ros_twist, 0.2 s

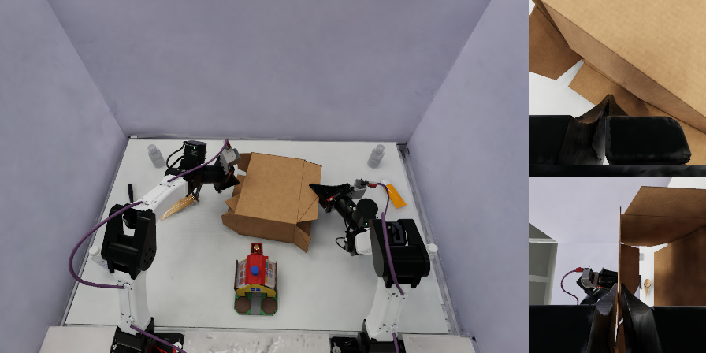R 451 -174 143, 84 55 3, 3 1 -100, 3. L 494 83 101, 37 -78 -50, -90 -44 2, 0. Camera -86 -35 980, 56 2 -83, 2 -100 -1

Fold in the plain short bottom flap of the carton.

right_twist: {linear: {x: 0.000, y: 0.000, z: 0.003}, angular: {x: 0.00, y: 0.00, z: 0.00}}
right_gripper: {position: 0.000}
left_twist: {linear: {x: 0.129, y: 0.045, z: 0.029}, angular: {x: -0.36, y: -0.19, z: -0.07}}
left_gripper: {position: 0.000}
